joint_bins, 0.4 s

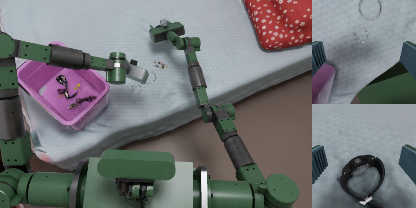R joints 156 -105 -91 -23 7 36 -15, 838 -31 79, 76 32 -57, 38 -92 -1, 82. L joints -37 88 36 -104 -110 47 -67, 480 73 190, 23 -10 -97, -35 -94 1, 86. Camera -42 -31 1237, 36 0 -93, 4 -100 2

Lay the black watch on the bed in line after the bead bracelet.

131 129 128 160 135 100 121 255 128 128 128 128 128 128 128 255
